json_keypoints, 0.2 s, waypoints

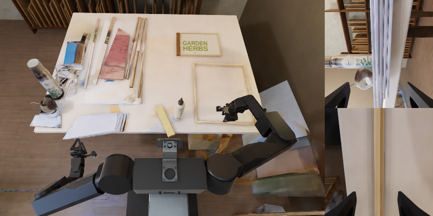R 407 -382 83, 1 25 -97, 100 -5 -1, 47. L 278 522 15, 99 11 0, 0 0 -100, 64. Camera -153 45 1208, 49 -3 -87, -2 -100 2
{"right": {"points": [406.0, -412.9, 199.4, 373.6, -380.7, 83.5, 440.3, -384.2, 83.1]}, "left": {"points": [158.7, 508.3, 15.2, 277.8, 522.0, -27.2, 278.0, 521.7, 57.2]}}

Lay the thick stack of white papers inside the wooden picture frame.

{"right": {"points": [406.0, -412.9, 199.4, 373.0, -380.7, 83.5, 440.9, -384.2, 83.1]}, "left": {"points": [188.2, 508.8, 13.9, 307.5, 523.6, -27.5, 307.0, 524.3, 56.4]}}
